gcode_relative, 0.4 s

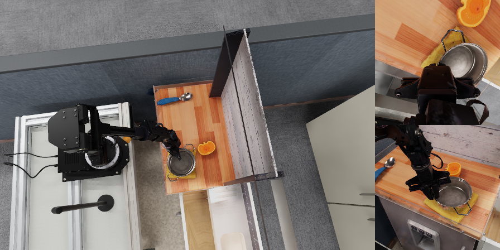R 231 -23 38, 11 -17 -98, 52 -83 20, 7. Camera 262 -163 887, 4 26 -96, 99 -13 0

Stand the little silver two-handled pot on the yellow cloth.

G91 G1 X-0.4 Y-0.6 Z0.4 A-0.2 B-0.8 C0.9 S35.5
